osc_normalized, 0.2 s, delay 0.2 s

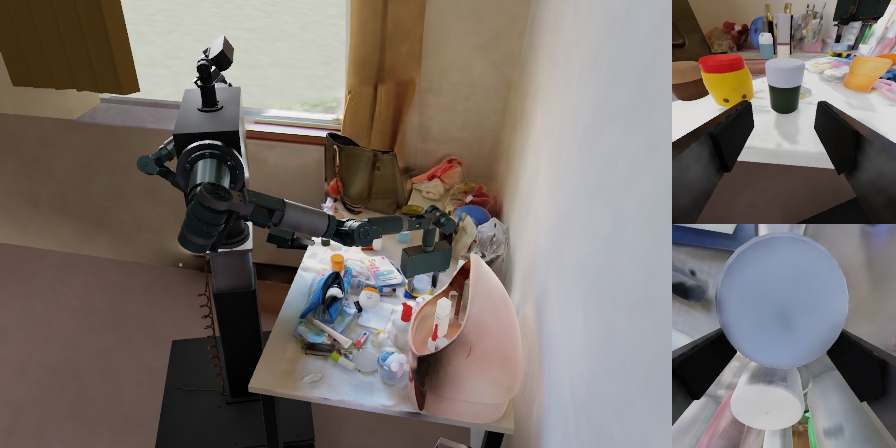R 602 -141 44, -1 1 -100, 98 18 -1, 76. L 278 200 24, 93 -26 -27, -27 -96 0, 50. Camera 149 -1369 1162, 11 82 -56, 99 -14 0

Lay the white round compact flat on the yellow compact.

[0.004, 0.002, -0.005, 0.000, 0.000, 0.000, -0.81, 0.000, 0.000, 0.000, 0.000, 0.000, 0.000, -0.22]
